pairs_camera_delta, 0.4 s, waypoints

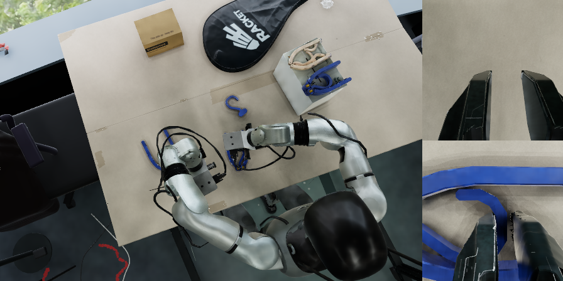R 83 20 941, -42 24 87, -16 -97 18, 10. L -27 120 862, 19 54 82, -88 46 -10, 18. Camera 942, 0 -18 -98

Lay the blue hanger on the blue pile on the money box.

R: position x=+0 y=+0 z=+0 rotation rx=+0.1 ry=-0.3 rz=-0.1 grip=-10 | L: position x=+0 y=+0 z=+0 grip=-1
